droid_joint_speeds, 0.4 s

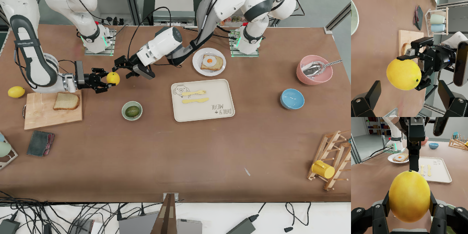R joints 0 10 -4 -137 66 93 -151, 389 -309 215, -26 92 -28, 96 27 0, 62. L joints -37 44 -36 -94 -21 190 -43, 387 -263 260, 22 -83 -51, 11 -50 86, 88. Camera 884 8 1035, -33 1 -95, 0 100 1

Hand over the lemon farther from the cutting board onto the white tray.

[0.00, 0.01, 0.00, 0.01, 0.00, 0.00, 0.00, 0.75, -0.01, -0.01, 0.01, 0.00, -0.03, 0.02, 0.01, 0.00]
